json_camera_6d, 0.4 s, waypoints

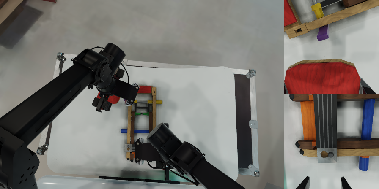R 64 191 662, -17 20 97, 2 -98 21, 36. L -109 -7 688, 5 27 96, -32 92 -24, 78. Camera 759, 0 -22 -98
{"right": {"position": [0.064, 0.191, 0.662], "rotation": [-0.986, -0.055, -0.160, 0.021, -0.978, 0.206], "gripper": 0.036}, "left": {"position": [-0.109, -0.007, 0.688], "rotation": [0.945, 0.299, -0.129, -0.323, 0.915, -0.241], "gripper": 0.078}}

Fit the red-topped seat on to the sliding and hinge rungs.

{"right": {"position": [0.065, 0.194, 0.661], "rotation": [-0.985, -0.055, -0.164, 0.019, -0.976, 0.216], "gripper": 0.035}, "left": {"position": [-0.040, 0.026, 0.665], "rotation": [0.420, 0.812, -0.405, -0.907, 0.393, -0.151], "gripper": 0.037}}
